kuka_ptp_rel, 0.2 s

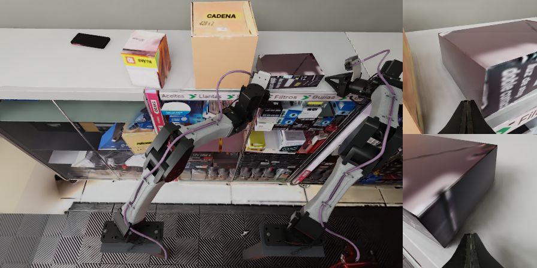R joints -33 132 126 -47 -62 -43, 533 -451 34, 72 59 -37, 60 -79 -9, 0. L joints -49 130 106 15 -24 -4, 490 -174 41, 90 -41 -15, -41 -91 0, 0. Camera -116 37 643, 54 1 -84, 2 -100 0

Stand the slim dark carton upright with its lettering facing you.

R: PTP_REL {A1 1.90, A2 -1.32, A3 -3.67, A4 4.02, A5 0.88, A6 2.08}
L: PTP_REL {A1 0.32, A2 3.63, A3 5.22, A4 -1.36, A5 1.19, A6 0.37}
